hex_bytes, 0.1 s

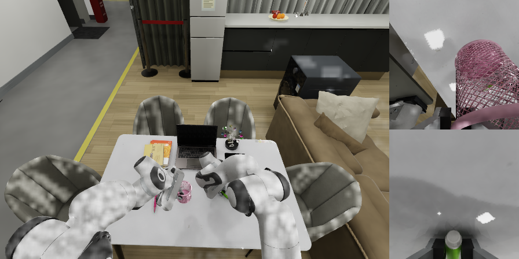R 170 1121 554, 41 81 -41, 69 1 72, 14. L -71 910 433, 59 78 -18, 29 0 96, 8. Camera 1135, 0 71 70, 100 0 0

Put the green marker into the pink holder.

7F07FC7EE7FF80F7FDFFF800800800800800800FFF
